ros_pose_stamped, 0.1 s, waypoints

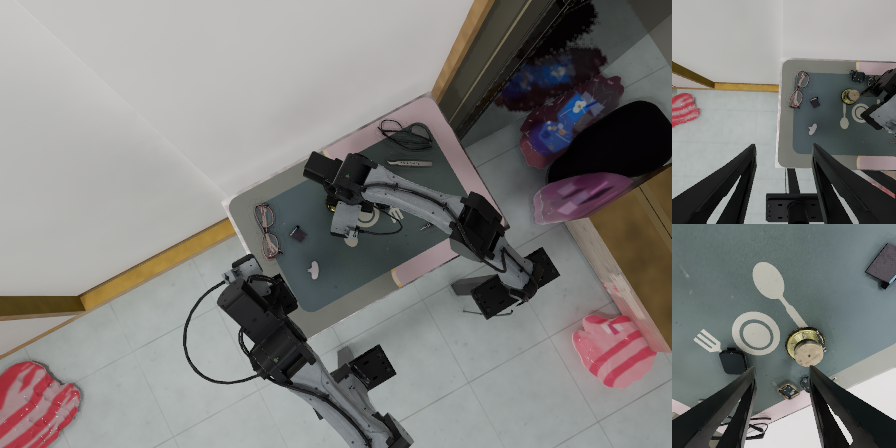R 364 15 65, -2 -1 -100, 65 76 -2, 55. L 275 278 250, 47 0 -88, 2 -100 1, 58. Camera 193 158 1288, 11 -7 -99, -50 -86 0
right_pose: {position: {x: 0.3644, y: 0.0147, z: 0.0652}, orientation: {x: -0.347, y: -0.938, z: 0.009, w: 0.006}}
right_gripper: {position: 0.0554}
left_pose: {position: {x: 0.2753, y: 0.2778, z: 0.2504}, orientation: {x: 0.970, y: 0.010, z: 0.243, w: 0.005}}
left_gripper: {position: 0.0581}

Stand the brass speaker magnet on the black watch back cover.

right_pose: {position: {x: 0.3783, y: 0.0292, z: 0.0635}, orientation: {x: -0.357, y: -0.934, z: 0.003, w: 0.005}}
right_gripper: {position: 0.0558}
left_pose: {position: {x: 0.2748, y: 0.2777, z: 0.2502}, orientation: {x: 0.970, y: 0.013, z: 0.244, w: 0.003}}
left_gripper: {position: 0.0589}
